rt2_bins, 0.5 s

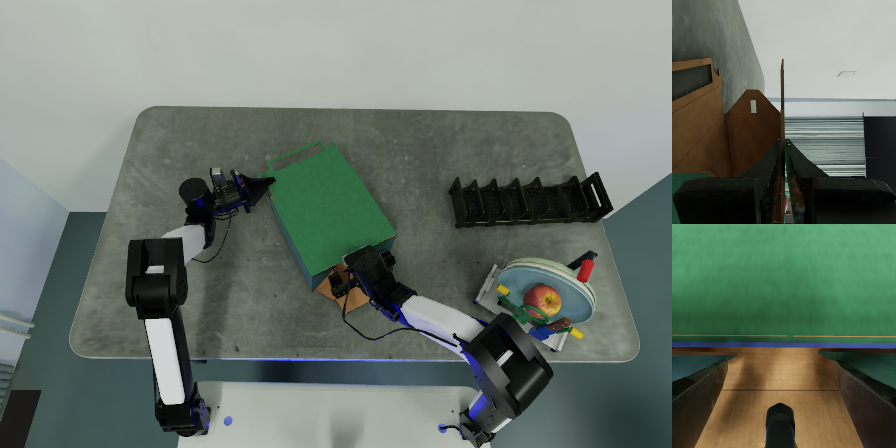R 357 -35 33, 61 34 -71, 48 -88 -1, 87. L 541 175 123, 47 -88 -1, 1 0 100, 3. Camera 15 13 959, 44 -1 -90, 2 -100 2

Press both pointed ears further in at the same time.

0 89 108 132 128 128 127 0 128 128 128 128 128 128 255
